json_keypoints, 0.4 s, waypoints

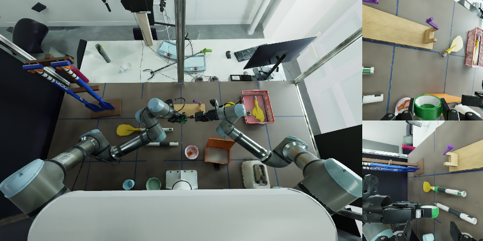R 468 -91 362, 2 87 -49, -1 -49 -87, 70. L 468 -15 321, -2 -49 -87, 11 -87 49, 50. Camera 152 -4 1276, 32 0 -95, -2 -100 -1
{"right": {"points": [465.7, -195.0, 420.7, 468.1, -68.6, 400.5, 466.9, -112.8, 322.5]}, "left": {"points": [470.4, 43.6, 425.4, 472.3, -45.8, 338.1, 464.5, 14.9, 303.9]}}

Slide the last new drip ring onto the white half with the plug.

{"right": {"points": [465.7, -195.1, 420.7, 468.1, -68.6, 400.6, 466.9, -112.8, 322.5]}, "left": {"points": [470.8, 43.3, 426.5, 458.4, -24.7, 327.3, 479.4, -6.9, 316.9]}}
